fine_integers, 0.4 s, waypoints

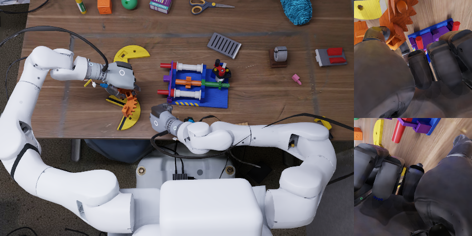R 373 80 65, 64 -28 -71, -41 -91 -1, 72, tips -66 -128 232, -65 -212 231, -25 -142 130, -7 -151 124, 12 -154 121. L 429 222 136, 2 -1 -100, 37 -93 2, 19, tips -51 151 225, -52 180 226, -20 146 129, -1 148 123, 18 153 118. Camera -14 54 1279, 29 -1 -96, -2 -100 0
37317,7969,6484,27090,-5827,11180,7181,-6629,-12793,23164,-6519,-21235,23134,-2532,-14185,13050,-698,-15051,12357,1220,-15445,12093,42921,22236,13619,30729,5812,257,1942,-5101,15080,22490,-5232,17955,22595,-2039,14556,12909,-99,14847,12332,1814,15319,11844

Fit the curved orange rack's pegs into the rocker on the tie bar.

37312,7967,6478,27095,-5828,11181,7442,-6614,-12845,23167,-6517,-21231,23134,-2533,-14187,13048,-697,-15047,12361,1219,-15445,12092,42932,22047,10687,30661,5861,188,0,-5098,15080,22490,-5230,17950,22594,-2039,14556,12908,-99,14847,12331,1814,15319,11843
